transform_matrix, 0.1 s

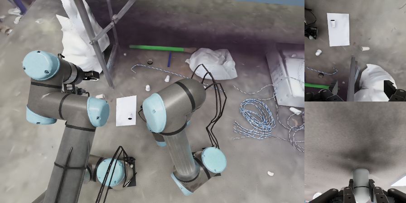R 429 22 31, 77 1 -64, -2 100 0, 30. L 374 304 428, 50 1 -87, 1 100 1, 88. Camera -86 40 1007, 47 -3 -88, -11 -99 -2
right matrix: -0.644 -0.016 0.765 0.429 -0.008 1.000 0.014 0.022 -0.765 0.003 -0.644 0.031; gripper: 0.030
left matrix: -0.866 0.009 0.500 0.374 0.014 1.000 0.006 0.304 -0.500 0.012 -0.866 0.428; gripper: 0.088

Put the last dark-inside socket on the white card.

right matrix: -0.643 -0.016 0.766 0.429 -0.007 1.000 0.015 0.022 -0.766 0.004 -0.643 0.041; gripper: 0.000
